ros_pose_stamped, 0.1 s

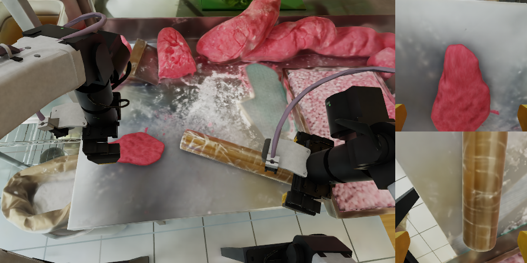R 170 -232 119, 18 9 -98, 91 -39 13, 94. L 298 164 102, -2 16 -99, 100 8 -1, 94. Camera 58 5 561, 45 -9 -89, -10 -99 5
right_pose: {position: {x: 0.1702, y: -0.2319, z: 0.1188}, orientation: {x: 0.828, y: 0.552, z: 0.102, w: 0.013}}
right_gripper: {position: 0.0940}
left_pose: {position: {x: 0.2976, y: 0.1640, z: 0.1015}, orientation: {x: -0.677, y: -0.732, z: -0.050, w: 0.061}}
left_gripper: {position: 0.0940}

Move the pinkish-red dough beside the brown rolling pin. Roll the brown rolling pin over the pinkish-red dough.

right_pose: {position: {x: 0.1917, y: -0.2529, z: 0.1197}, orientation: {x: 0.820, y: 0.560, z: 0.116, w: 0.013}}
left_pose: {position: {x: 0.2985, y: 0.1667, z: 0.0958}, orientation: {x: -0.677, y: -0.732, z: -0.055, w: 0.059}}
